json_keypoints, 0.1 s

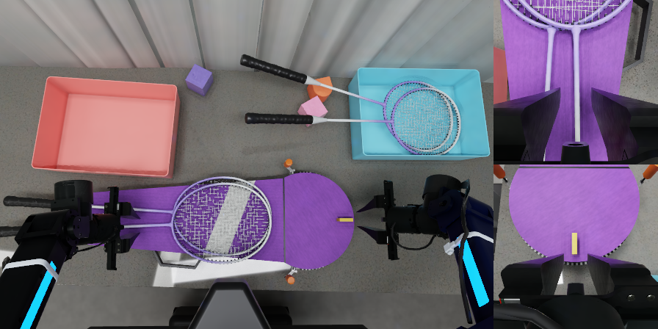R 311 -304 132, 1 49 -87, 100 0 1, 32. L 291 230 135, 3 -33 -94, -100 -3 -2, 31. Camera 307 -1 897, 17 -3 -98, 1 -100 3
{"right": {"points": [310.1, -362.9, 236.3, 284.8, -303.5, 131.8, 336.9, -303.5, 132.2]}, "left": {"points": [287.6, 269.0, 248.5, 265.4, 228.8, 134.8, 316.1, 230.6, 135.6]}}

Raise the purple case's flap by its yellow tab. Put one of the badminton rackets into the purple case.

{"right": {"points": [310.2, -350.5, 212.7, 285.3, -290.9, 108.3, 337.0, -291.1, 108.7]}, "left": {"points": [287.5, 267.3, 245.1, 265.0, 227.2, 131.3, 316.6, 229.1, 132.2]}}
